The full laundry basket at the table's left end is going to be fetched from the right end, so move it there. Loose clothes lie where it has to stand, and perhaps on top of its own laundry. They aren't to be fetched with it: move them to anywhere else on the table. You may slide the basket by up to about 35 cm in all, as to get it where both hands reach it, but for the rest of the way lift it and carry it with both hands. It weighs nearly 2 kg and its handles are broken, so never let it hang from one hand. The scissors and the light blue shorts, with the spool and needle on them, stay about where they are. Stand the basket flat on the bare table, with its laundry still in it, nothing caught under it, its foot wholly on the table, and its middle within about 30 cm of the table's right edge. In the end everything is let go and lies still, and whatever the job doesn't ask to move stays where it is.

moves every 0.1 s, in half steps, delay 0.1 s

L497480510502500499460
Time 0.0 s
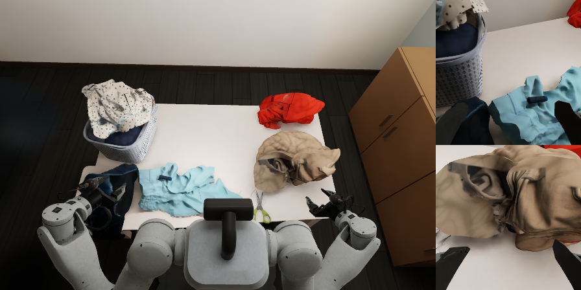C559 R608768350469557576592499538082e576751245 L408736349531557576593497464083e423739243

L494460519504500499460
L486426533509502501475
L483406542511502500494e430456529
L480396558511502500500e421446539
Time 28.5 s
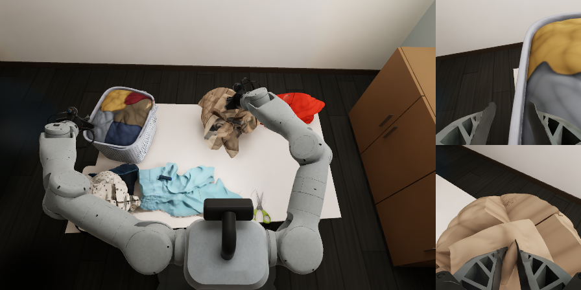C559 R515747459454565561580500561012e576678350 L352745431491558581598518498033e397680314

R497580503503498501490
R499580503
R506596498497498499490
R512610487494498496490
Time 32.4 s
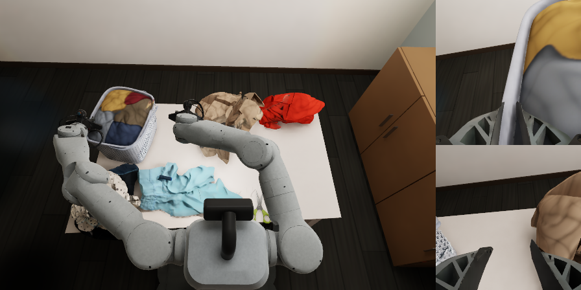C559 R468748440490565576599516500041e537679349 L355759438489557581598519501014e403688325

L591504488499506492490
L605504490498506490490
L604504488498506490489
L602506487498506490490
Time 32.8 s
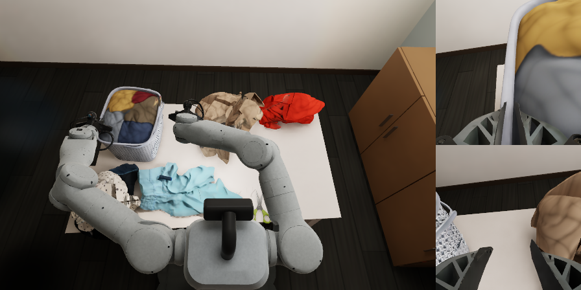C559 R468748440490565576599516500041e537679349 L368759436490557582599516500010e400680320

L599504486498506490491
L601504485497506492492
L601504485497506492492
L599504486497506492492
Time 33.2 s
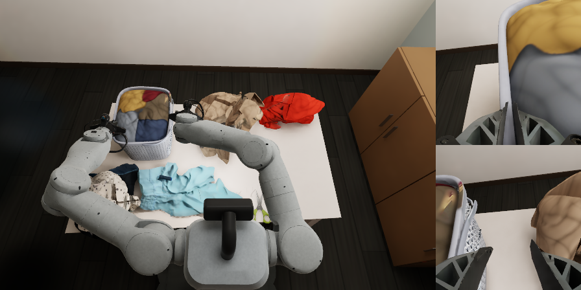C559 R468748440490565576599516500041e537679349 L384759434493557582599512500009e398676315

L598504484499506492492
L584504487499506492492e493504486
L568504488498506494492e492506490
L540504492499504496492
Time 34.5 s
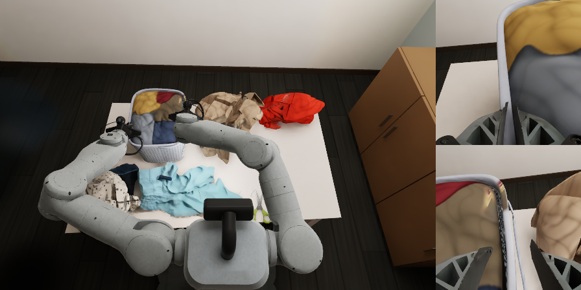C559 R467748441489564576599516501039e537680349 L400759431496558581600508499009e397675312

R495524551510490503495 L516504498
R496524559511488502500 L516504498
R499528549509492501500 L516504498
R501530538507494502500 L516504498
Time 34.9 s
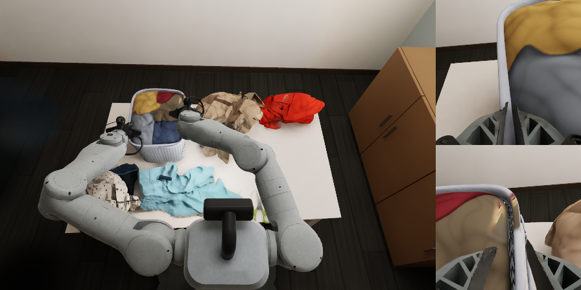C559 R465751451481558579598519510033e534687349 L400759431496558581600508499009e397675312

R500532523 L516504498
R505532513 L516504498
R503528508 L516504498
R507524508 L516504498
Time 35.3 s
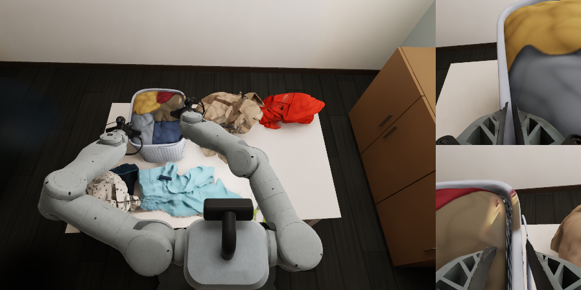C559 R464758455478557579597521512033e529692348 L400759431496558581600508499009e397675312

R507512508505500496467 L516504498
R503506501502500495467 L516504498
R503502501501500497482 L516504498
R501500502502500499492 L516504496
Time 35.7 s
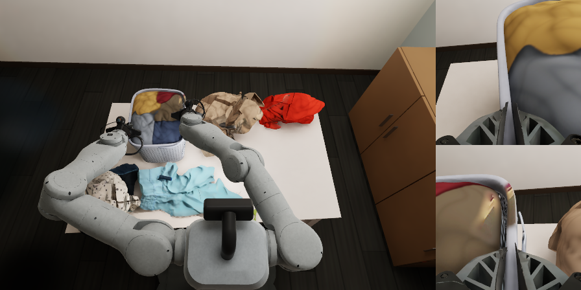C559 R464760455479557580597519512009e525693346 L400759431496558581600508499009e397675312

R501500502502500499492 L516504496
R503500501500498500492 L516504498
L516504498
L516504496
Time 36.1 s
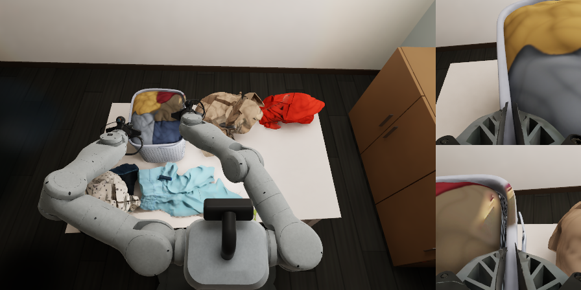C559 R464760455479556580597519512009e525693345 L400759431496558581600508499009e397675312

L516504496
L516504496
R501482497 L512486493
R500462494 L511466490
R497430491 L505434490
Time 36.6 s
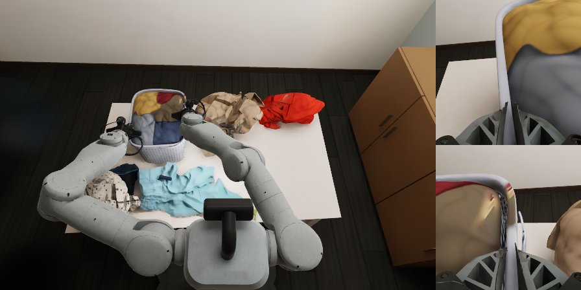C559 R465760454479558579597518513009e526690346 L401759429497560580600507498009e396675310

R495402491 L500402494
R497380492508502504492e545428507 L499378498508502499492
R498378488507502502492e554436508 L499374492510502498492
R499382475504502505492 L501374485510500498491e475540426
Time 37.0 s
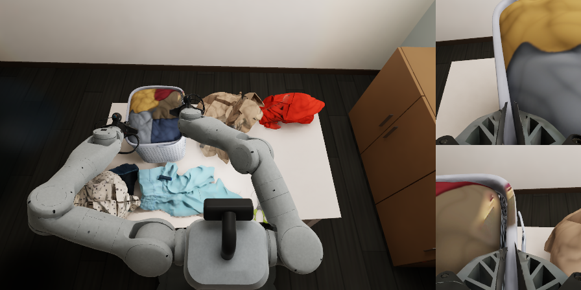C559 R465743449480558579598517513008e532675346 L401743423499562578600507496009e392676298

R503384467504502505492 L503374480510500498491e475564430
R507382461506504504492 L506370475512502498491
R507382455505506502492e554446491 L506368470512504498492
R514384450505506502492e564458496 L514372467513504495491
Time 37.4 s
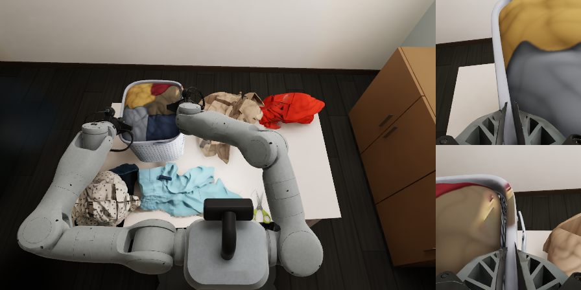C559 R466727441481559579598517511009e540663345 L402728416499564577599508494009e389687287

R516390445504506505492 L519370465515502495491
R535402443506504504492 L535384462514502497491e498486477
R550410444505504502492e579460484 L551406458509504501492
R583430453503506501492e600476488 L581448466503508503492
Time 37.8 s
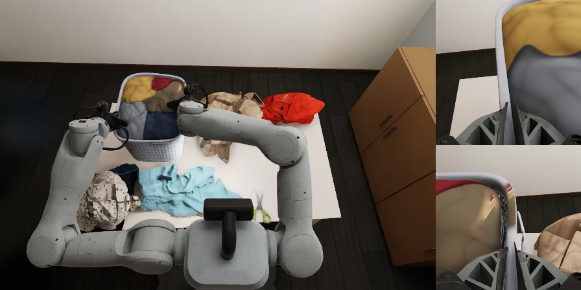C559 R474708427484558580598517507008e555653341 L409704406504559581600505492009e388698284

R601448462503506503493 L602468476501508504492
R613466472503508503492 L614480487501510502492
R615472482506506504492 L616480497503508503492
R618482485505506502492e609508467 L618486498503508503492
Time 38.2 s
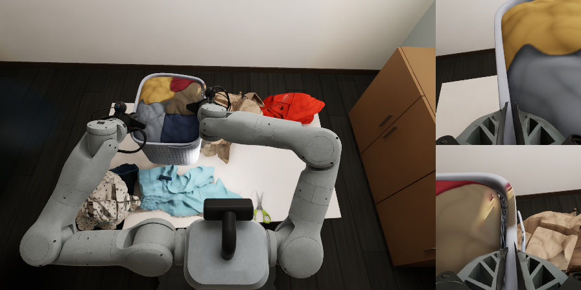C559 R497703421488558580598518502008e576650337 L431702403507560580599506487009e389689286

R618484485504506501492e605516462 L620490497503508503492
R618486485503506501492 L618492498503508501492
R618486485503506503492 L619494500503508503492
R616488486505506502492 L617496500503506503492
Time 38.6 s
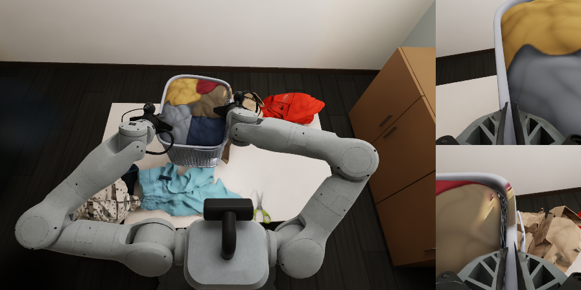C559 R522704417491558581598518498008e597654328 L455702402512560579598505482009e392675296

R617488488505506502492 L617496500503506503492e540430571
R617490490504506501492 L618496502503508503492e551436577
R620490491504506501492 L622500503503506503492
R619494493504504501492 L621502501503506503492
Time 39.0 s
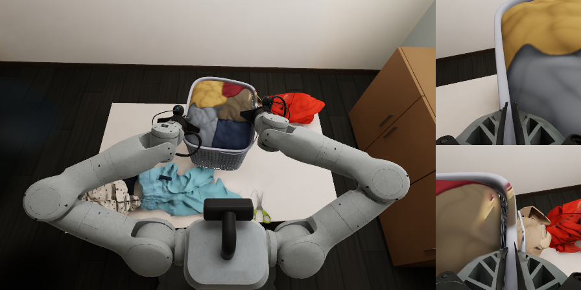C559 R547706414494558581598517494008e614662315 L479704401514560579598505479009e402661310

R618492496505504502492 L621500501505506502492
R618494496505506502492 L620502502504504501492
R619496495505506502492 L622504503503504501492
R620496497505504502492 L622504503
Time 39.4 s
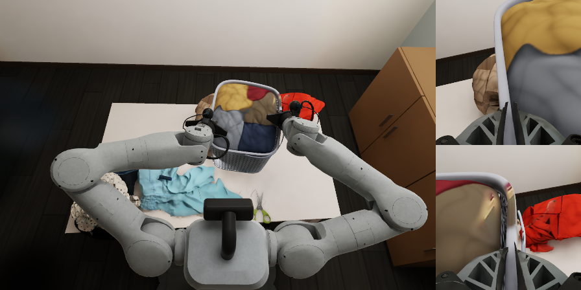C559 R568708412496558581598518493008e625673301 L500706401515560579597506477009e417651323

R623496498505504502492 L625504504504504501492
R623496498505506502492 L625504504504506501492
R623496498505506502492 L624506502503506501492
R623496498505506502492 L624506502
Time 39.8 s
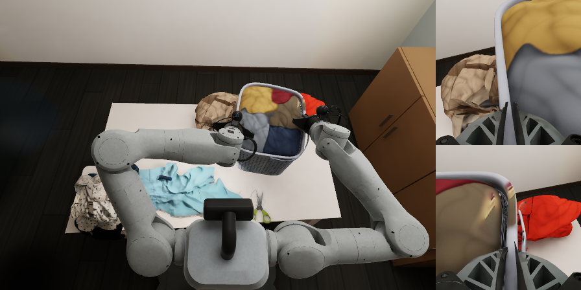C559 R592711411497558581598518491008e630688288 L525710401517560578596507474009e439647334

R625496498505506502492 L626506501
R618502498504506501492 L620516502504504499492e612508515
R612510498506508500492 L613524502503506497492e604516511
R589528498505506502492 L590540502
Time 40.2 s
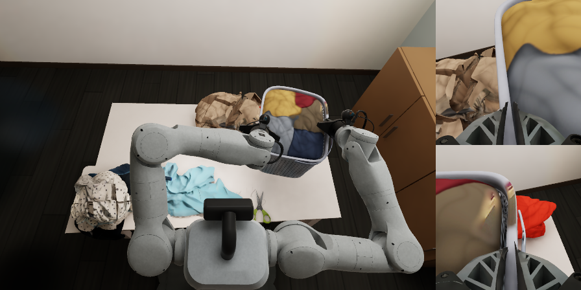C559 R619717409499558582598517488008e630699280 L551715401518560578596507472009e463650340

R568542499505504502492 L570552500
R543556502 L545564501
R529560504 L529568502
R514564503 L516572503
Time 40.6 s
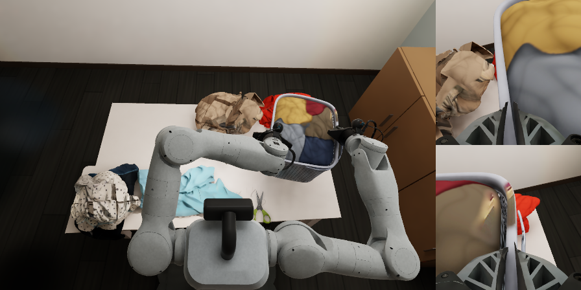C559 R628728409500557582598518487008e629703276 L560727401519560578596507471009e475656342

R508566504 L508574504
R504568505 L503574503
R502566506 L501574504
R502556506 L501566504e512550517
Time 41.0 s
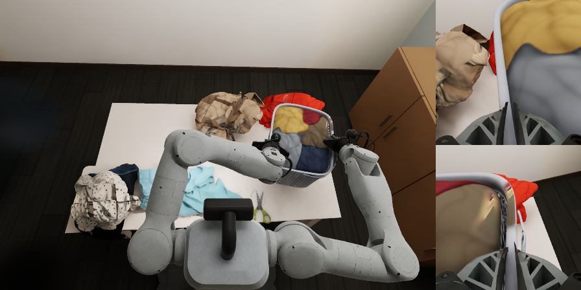C559 R629747408500557582597519487008e629704275 L562745401519560578595507471009e481665345

R503546508 L502556506e509548514
R503528508 L502540506
R503516508 L502526506
R502504510 L503514508
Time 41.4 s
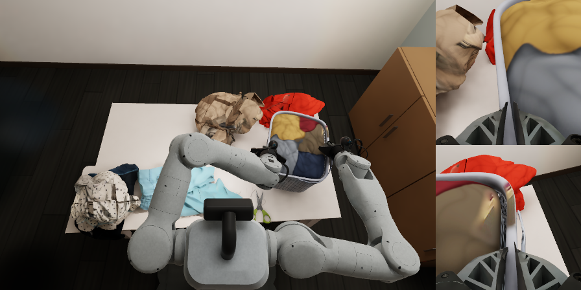C559 R630758408500558581597519487008e629702276 L562756400520560577595507471009e483672347

R502502512 L501512508
R502502510 L501512508
R502502510 L503510508
R505500507 L503506503
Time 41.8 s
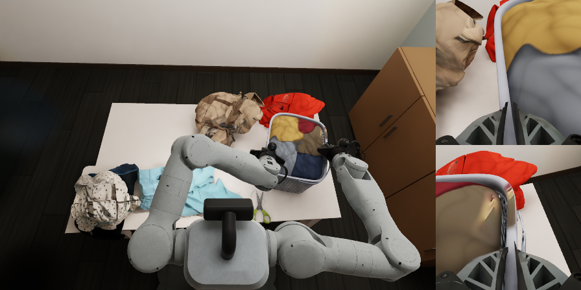C559 R630760409500557582597519487009e630701277 L562759401519559578596507472009e484675348

R504496505
R501496504
R501496504
R501496504
R501496504
R501496502
R503496501
R503496501
R500496500500500500521 L500502500500502500521
R499496498500500500521 L500500500500502500521
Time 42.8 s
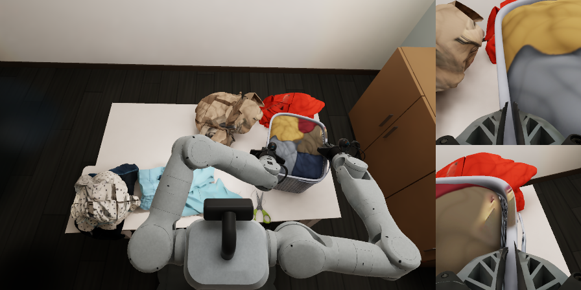C559 R630760409500556583597519487013e630701278 L562759402519559579596507471013e484675348

R499482498500500500515 L501480497500500500515
R499470498 L506462494
R500454500 L502444495500502500540
R499448496 L492434501502500499540
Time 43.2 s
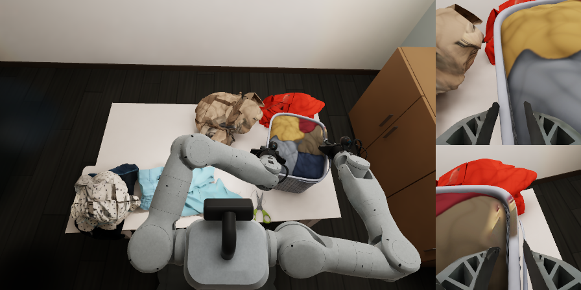C559 R630754409500556583597519487028e629703276 L562754400520559578595507470042e482671347

R500442487500500500540 L470428494501498497540
R499438479500500500540 L453430483502498499521
R499436473500500500539 L442432480502498499508
R497436469502500499520 L441434477
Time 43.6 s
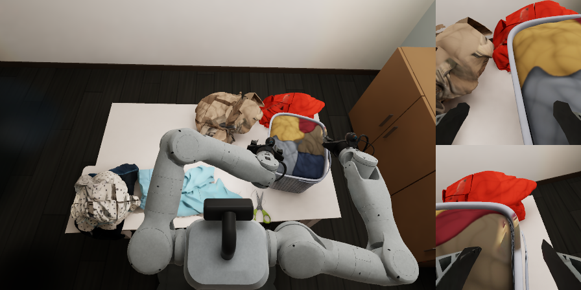C559 R630742405500557582597519487073e628706272 L554742397520559578595507471081e474663346

R500452477502500499508 L452446483
R500468483 L467460491
R498486490 L484478497
R498496494 L494488500
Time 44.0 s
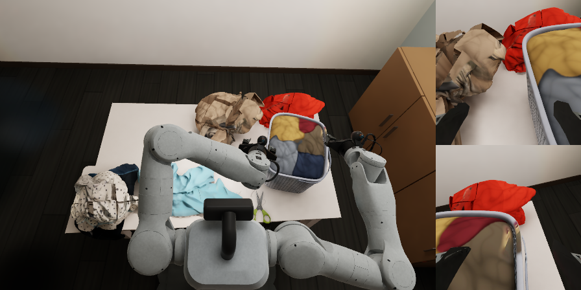C559 R630734402500555583597519487081e627709268 L547735394520559578595507471081e466657345

R499502496 L498494501
R499504498 L498494501
R499504498 L499492503
R499504498 L499492503
R499504498 L499496503
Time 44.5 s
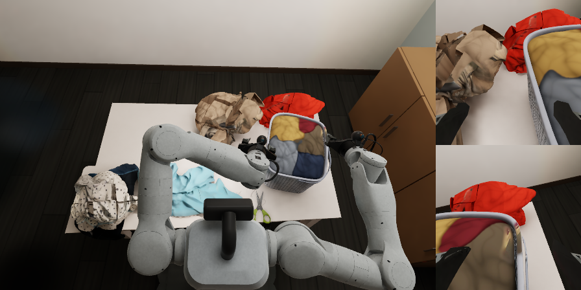C559 R630734402500556583597519487081e627709268 L547734394520559578595507471081e465656344

hold
hold
hold
hold
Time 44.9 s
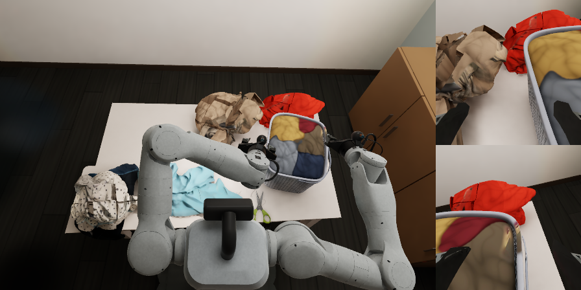C559 R630734402500556583597519487081e627709268 L547734394520559579596507471081e465656344

hold
hold
hold
hold
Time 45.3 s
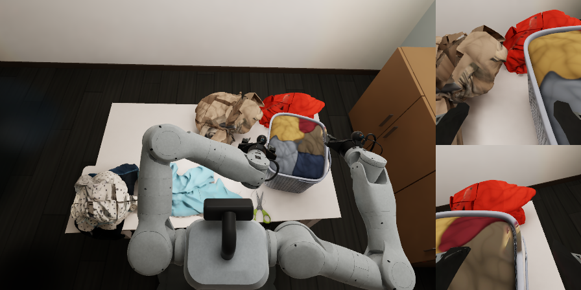C559 R630734402500556583597519487081e627709268 L547734394520559579596507471081e465656344

hold
hold
hold
hold
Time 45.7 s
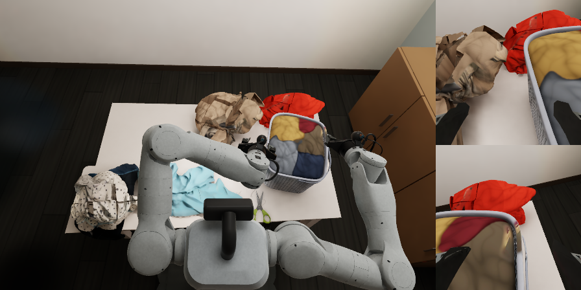C559 R630734402500556583597519487081e627709268 L547734394520559579596507471081e465656344

done
